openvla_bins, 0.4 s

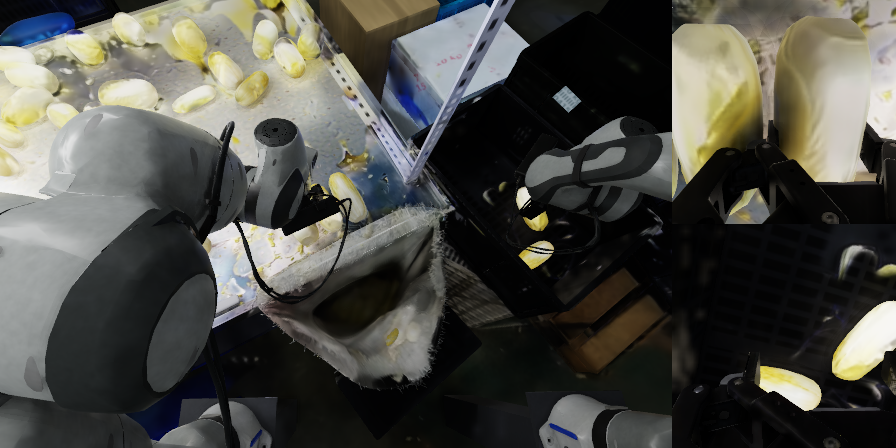R 512 -58 913, -1 29 96, 63 -74 23, 88. L -94 -19 872, 1 38 92, -90 41 -17, 57. Camera 830, 0 -38 -92

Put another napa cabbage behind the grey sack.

162 125 161 129 149 179 255 128 128 126 128 129 128 210
